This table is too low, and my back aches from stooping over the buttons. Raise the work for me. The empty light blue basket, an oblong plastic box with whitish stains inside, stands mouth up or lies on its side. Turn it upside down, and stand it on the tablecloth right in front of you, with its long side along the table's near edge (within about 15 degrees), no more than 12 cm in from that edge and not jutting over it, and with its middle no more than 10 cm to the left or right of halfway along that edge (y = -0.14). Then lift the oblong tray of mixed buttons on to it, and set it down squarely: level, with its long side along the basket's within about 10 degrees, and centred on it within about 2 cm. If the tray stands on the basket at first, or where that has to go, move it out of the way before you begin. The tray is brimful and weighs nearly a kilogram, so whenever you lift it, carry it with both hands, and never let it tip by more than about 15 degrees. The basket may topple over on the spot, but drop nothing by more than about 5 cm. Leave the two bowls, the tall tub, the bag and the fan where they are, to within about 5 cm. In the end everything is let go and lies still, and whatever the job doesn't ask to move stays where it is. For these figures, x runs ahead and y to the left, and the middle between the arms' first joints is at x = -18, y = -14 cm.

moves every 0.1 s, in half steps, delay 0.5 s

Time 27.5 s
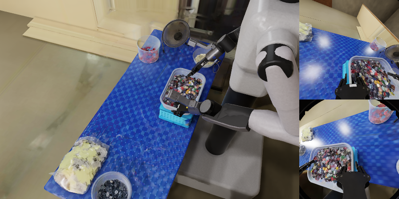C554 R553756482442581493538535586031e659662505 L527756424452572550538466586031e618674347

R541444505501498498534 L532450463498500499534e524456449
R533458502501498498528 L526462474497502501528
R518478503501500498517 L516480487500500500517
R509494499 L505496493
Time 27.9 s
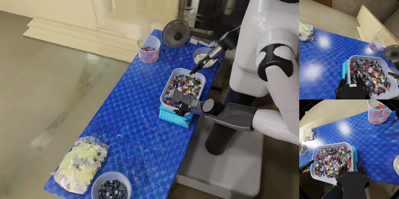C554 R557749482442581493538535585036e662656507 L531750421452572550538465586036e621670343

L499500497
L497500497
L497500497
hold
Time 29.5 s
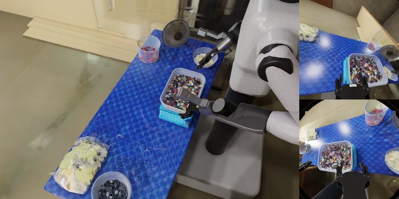C554 R563740483442581493538534586069e666645512 L536742415452572550538466586069e626662336

done
